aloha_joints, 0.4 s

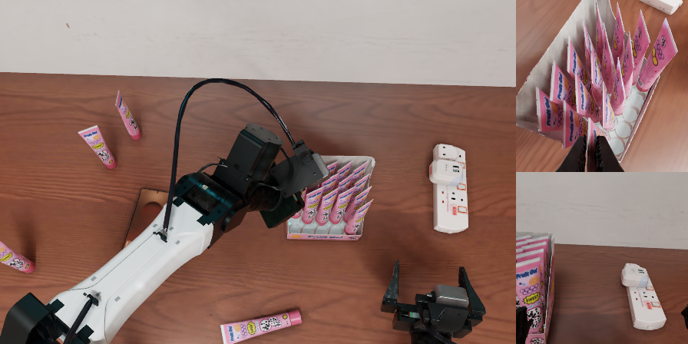R joints 4 1 1 -4 10 -7, 242 -267 196, 99 -12 -6, -11 -98 15, 96. L joints -35 102 83 -28 17 23, 381 -58 197, 37 -59 -72, -88 -47 -7, 5. Camera 75 -4 878, 44 2 -90, 4 -100 0
[-0.611, 1.788, 1.451, -0.495, 0.295, 0.408, 0.05, 0.073, 0.017, 0.026, -0.070, 0.182, -0.128, 1.00]

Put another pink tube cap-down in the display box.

[-0.608, 1.836, 1.460, -0.481, 0.297, 0.410, 0.00, 0.073, 0.017, 0.026, -0.070, 0.182, -0.128, 1.00]
